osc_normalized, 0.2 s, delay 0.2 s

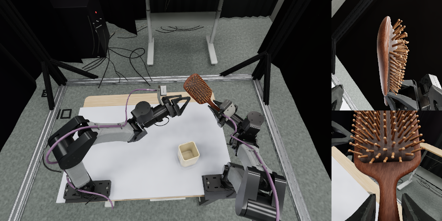R 286 -258 226, 77 63 -2, 60 -73 33, 26. L 295 -124 274, 48 -87 13, -65 -25 71, 88. Camera -141 -41 887, 53 -1 -85, -5 -100 -1

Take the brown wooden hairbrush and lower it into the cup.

[0.000, 0.000, 0.000, 0.000, 0.000, 0.000, 1.00, 0.000, 0.000, 0.000, 0.000, 0.000, 0.000, -1.00]
